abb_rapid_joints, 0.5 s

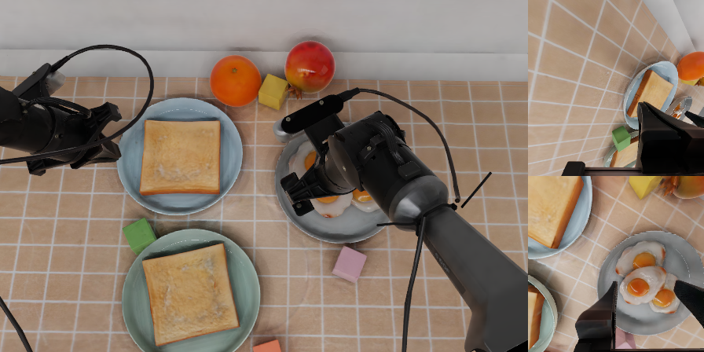R joints 27 123 -91 -3 52 -1, 415 -89 40, 21 6 -98, 52 -85 6, 91. L joints 2 118 -83 -33 53 -7, 432 216 64, 18 -41 -89, 40 -80 45, 0. Camera 157 -13 757, 34 2 -94, 5 -100 -1
T_ROB_R: MoveAbsJ [26.8,123.4,-90.9,-2.9,51.9,-1.4], vmax, fine, tool0;
T_ROB_R: g_MoveTo 91.1;
T_ROB_L: MoveAbsJ [2.0,118.0,-82.8,-32.6,53.3,-7.2], vmax, fine, tool0;
T_ROB_L: g_MoveTo 0.0;

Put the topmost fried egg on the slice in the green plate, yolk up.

T_ROB_R: MoveAbsJ [26.7,124.8,-88.6,-2.2,48.2,-1.5], vmax, fine, tool0;
T_ROB_R: g_MoveTo 91.6;
